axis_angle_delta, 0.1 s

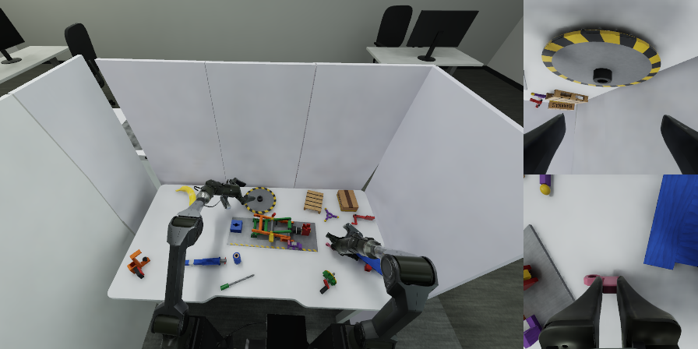R 331 -283 31, 37 11 -92, -52 -80 -30, 14. L 572 128 97, 41 -71 -57, 86 51 -3, 99. Camera -95 19 944, 68 4 -73, 5 -100 0

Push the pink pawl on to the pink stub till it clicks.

right position: 0.1 0.2 -0.1; rotation: 0.00 0.23 0.97 0.4; gripper: 0.2
left rotation: 0.32 -0.86 0.40 0.1; gripper: 10.0
